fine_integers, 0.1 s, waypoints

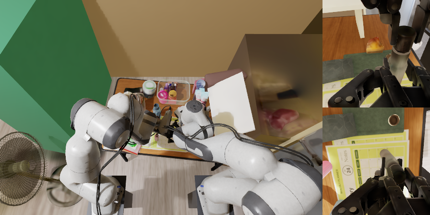R 284 -143 154, -1 0 -100, -98 17 1, 25. L 286 -141 95, -24 -88 -40, -96 26 1, 30. Camera -92 5 1207, 47 -1 -88, -1 -100 1
28368,-14255,15414,20139,-23976,-122,2481,28624,-14074,9460,12656,-16506,8239,3019

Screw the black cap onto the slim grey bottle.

28382,-14413,14600,17519,-26063,54,3,28624,-14074,9460,12581,-16553,8311,82
